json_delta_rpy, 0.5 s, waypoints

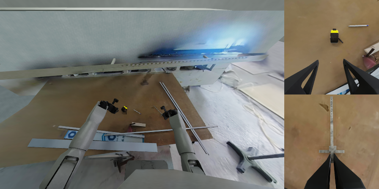R 585 -196 41, 36 23 -91, 55 -83 1, 8. L 604 348 148, 34 -22 -92, -57 -82 -1, 69. Base. Camera 159 59 912, 65 0 -76, 0 -100 0

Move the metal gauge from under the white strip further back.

{"right": {"position": {"x": 9.9, "y": 5.3, "z": -14.0}, "rotation": {"roll": 0.7, "pitch": -0.1, "yaw": 0.2}, "grip": 0.29}, "left": {"rotation": {"roll": -0.1, "pitch": -0.1, "yaw": 0.1}, "grip": 0.78}}
